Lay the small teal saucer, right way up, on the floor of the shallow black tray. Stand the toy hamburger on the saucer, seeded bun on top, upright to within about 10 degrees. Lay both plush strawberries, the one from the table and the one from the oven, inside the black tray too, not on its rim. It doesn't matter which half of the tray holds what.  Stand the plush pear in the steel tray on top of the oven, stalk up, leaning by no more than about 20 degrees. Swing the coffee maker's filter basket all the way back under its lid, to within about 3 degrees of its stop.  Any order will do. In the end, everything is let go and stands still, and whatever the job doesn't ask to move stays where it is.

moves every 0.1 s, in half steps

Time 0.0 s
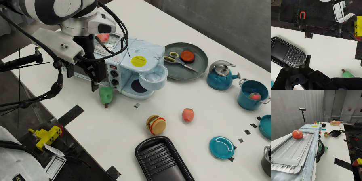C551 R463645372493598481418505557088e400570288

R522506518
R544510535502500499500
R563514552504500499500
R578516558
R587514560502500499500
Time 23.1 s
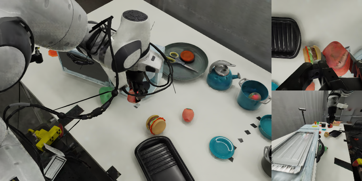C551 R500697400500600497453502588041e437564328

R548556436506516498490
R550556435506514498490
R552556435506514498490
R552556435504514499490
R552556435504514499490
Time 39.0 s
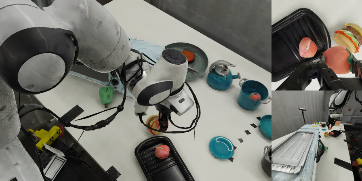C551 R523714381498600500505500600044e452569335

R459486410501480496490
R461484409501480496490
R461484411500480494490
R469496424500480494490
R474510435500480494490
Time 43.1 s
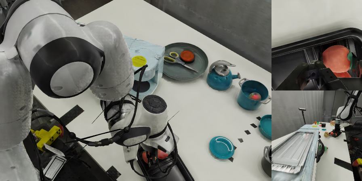C551 R513739361500600500481500598055e463576339

R498494499500500500510
R500460500
R502428501
R521424506498492501500
R535432513498488501500
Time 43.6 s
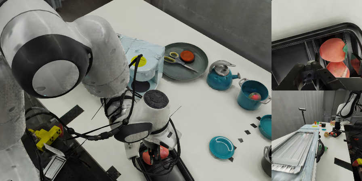C551 R515733361501600501480499598060e459573336

R555458517497482503500
R572484518497478503500
R589504520495474504500
R597516517495474504500
R603526517493474504500
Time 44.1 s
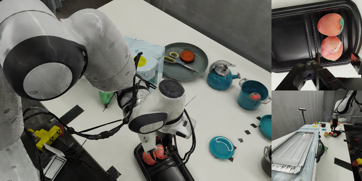C551 R527725366502600503467498594060e458572335

R604532519493472504500
R603534524493472504500
R604534526493472504500
R604534526493472504500
R604534526493472504500
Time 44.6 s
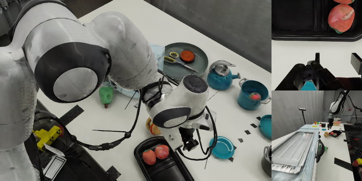C551 R544725371502600502452499588060e467578338

R603534524493472504500
R603534524493472504500
R603536524493472504500
R603536524495472506500
R603538524495472506500
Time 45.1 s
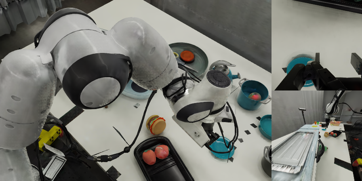C551 R561726376502600502438499579060e476586340

R605538523495472504500
R605540523493472504500
R603540524493472504500
R599540523493474504500
R589540520495476504500
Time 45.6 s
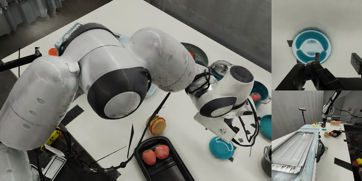C551 R577727381501600502426499568060e485596342

R577540515495480504500
R554540507493486504500
R545538503493488504500
R538536503492488502500
R536534502494488502500
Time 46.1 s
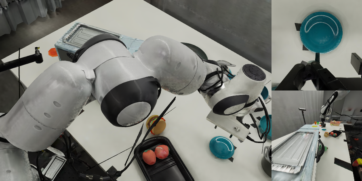C551 R586728384501600502421500561060e490603343

R532534501495490504500
R529534498495492504500
R527534498493492504500
R526534496493492504500
R524534497493492504500
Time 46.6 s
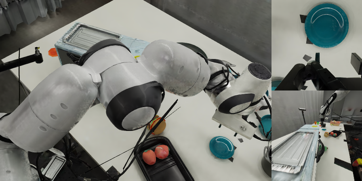C551 R590728385501600502419499558060e492607343

R520534496494494502500
R513534494494496502500
R508534491495498504500
R503532491493498504500
R503532491493498504500
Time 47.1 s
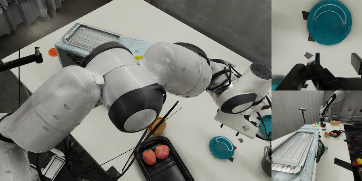C551 R592728385501600502418499557060e493609343

R503532491493498504500
R504528493
R505520496
R504510499
hold
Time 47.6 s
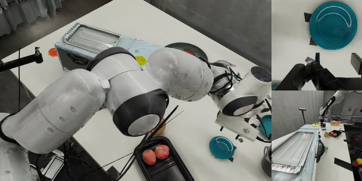C551 R593733384499600500417500556060e494613343

R499494502
R496494501
R496496499
R495496497
R495496497
R495496497
R495496497
R495496497
R495496497
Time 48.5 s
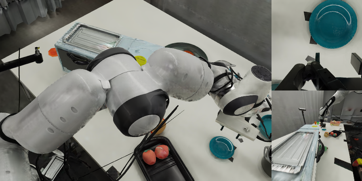C551 R593733385499600500418500557060e495614343

R495522497500500500528
R496546495500500500529
R498566494499498498526
R506576498501498498516
R511566501503500495506
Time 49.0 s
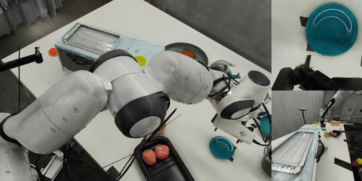C551 R591739383498600499418499557089e495616344

R515554502
R518544503503500495500
R518530503
R520522503503500495500
R519516501503498495500
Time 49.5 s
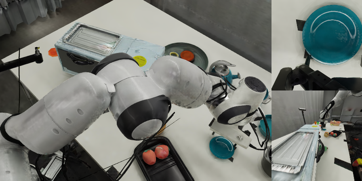C551 R590744383497600499418498557088e496618344

R516516499503498495500
R513516494503498495500
R509518489503498495500
R507518489503498495500
R505516490503498495500
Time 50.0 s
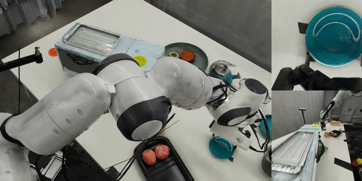C551 R590745381497600499418499557088e496618343

R504514493503498495500
R502510493503496495500
R502508493503496495500
R502506493503496495500
R502502493503496495500
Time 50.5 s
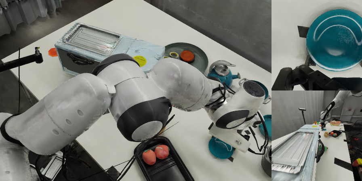C551 R589746380498600499418499558088e497618343

R502500491503496495500
R500500492
R499500490
R499500490
R499500490
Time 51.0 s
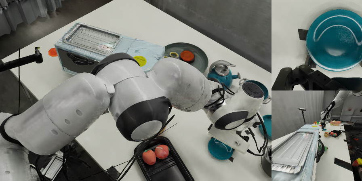C551 R589746379498600499418499558088e496617343

R499500490
R502500491
R502500493
R503500495
R505500496
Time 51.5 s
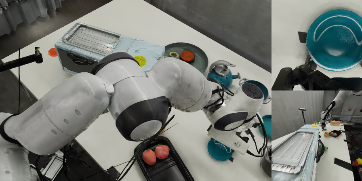C551 R588746378499600499418499558088e496616342

R505500496
R503500497
hold
hold
hold
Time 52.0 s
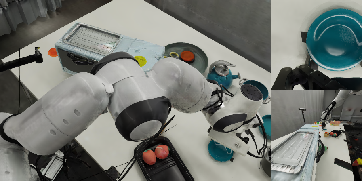C551 R589747378500600500417500556088e496616342

hold
hold
hold
R501500502501500502484
R501500502501500502484
R501500502501500502486
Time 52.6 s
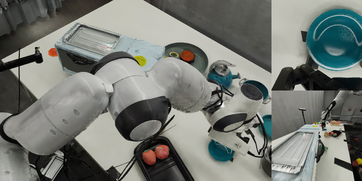C551 R589746378500600500417500556086e496615342

R499502502501502502486
R499502502501502502486
hold
hold
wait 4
R504500501
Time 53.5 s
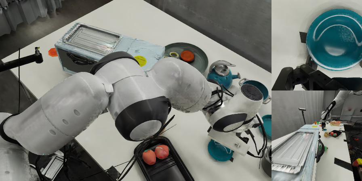C551 R588746378500600500417500556086e496615342

R504500501
R500464500500498500490
R498430499
R471422488500488500490
R446422474500478500490
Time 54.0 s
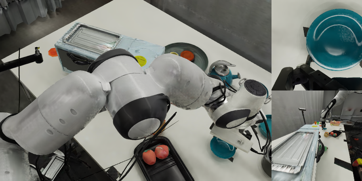C551 R589740378500600501416500555086e495612341

R417440460498470501490
R397454449498464501490
R392462446498462499490
R390464445497460497490
R392462444498458494490
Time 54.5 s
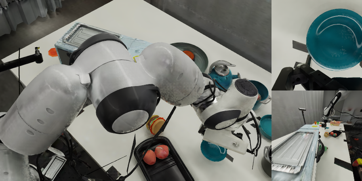C551 R575733372497600501407497537086e488598337

R392460444498458494490
R394460444498458494490
R394458444498458494490
R396458445498460492490
R396458445500460492490
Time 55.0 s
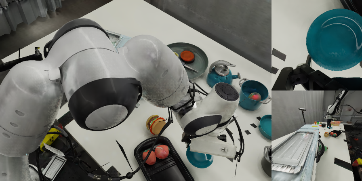C551 R558729364497600500401497515086e479585331

R398458445500458492490
R399458446500458492490
R401456446500458492490
R403456445500460492490
R403456447500460492490
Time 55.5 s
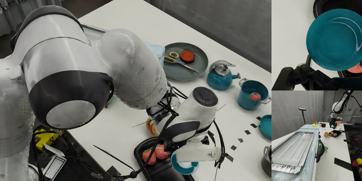C551 R541724357496600501400496491086e468576326

R405458447500460492490
R416474454500460492490
R427488459500460492490
R450520471500460492490
R472548481502462491490
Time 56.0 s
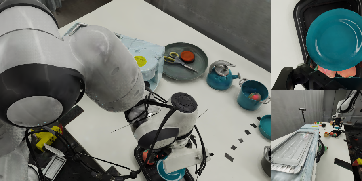C551 R527724350497600500405497469086e461571323

R488568489502468493490
R498576492500474494490
R507566494501482496490
R509560495501488496490
R515550500500492494490
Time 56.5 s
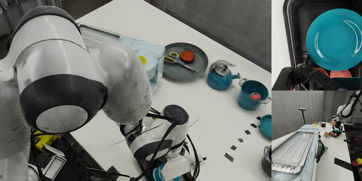C551 R524735349497600500409497459086e469575324

R517542501500492494490
R516536504500494494490
R516530504500494494490
R515526502500496494490
R513522502500496494490
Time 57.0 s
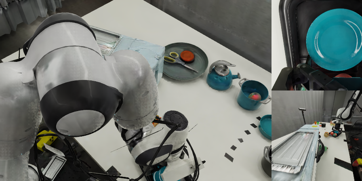C551 R525741349497600500410497457086e474579325

R513522502500496492490
R511522501500496492490
R511518501500498494490
R509512502
R509506502
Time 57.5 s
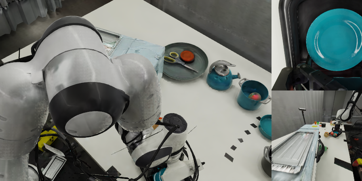C551 R525744349497600500410498456086e476581326

R511504501498498494490
R511502501498498494490
R509502502
R505500503
hold
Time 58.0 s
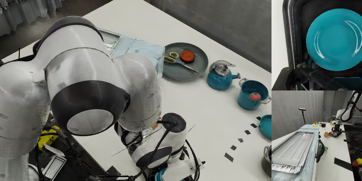C551 R526745349500600500410499456086e477582327

hold
hold
hold
R500500500500500500514
hold
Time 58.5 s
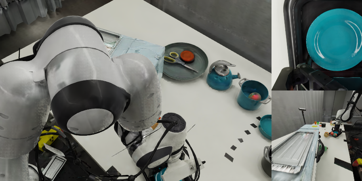C551 R527744349500600500410500456086e477582327

R498498501
hold
R496464507
R493428512
R488394531495498491500
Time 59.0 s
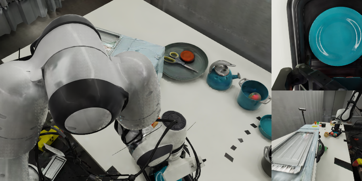C551 R528742351501600500411501455088e474580327

R479368542490496486500
R466358554484492480500
R455360559480490475500
R452386562479490473500
R455412559480492475500
